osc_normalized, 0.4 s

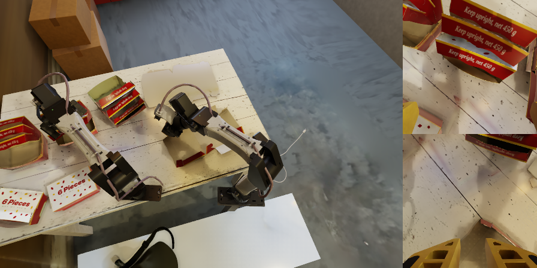R 228 104 221, 20 66 -73, 95 -31 -1, 20. L 209 485 277, 31 52 -79, 86 -52 0, 94. Camera -195 -41 989, 46 0 -89, 3 -100 2

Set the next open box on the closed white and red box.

[0.000, 0.000, 0.000, 0.000, 0.000, 0.000, 0.57, 0.258, -0.124, -0.010, 0.024, -0.008, -0.105, -1.00]
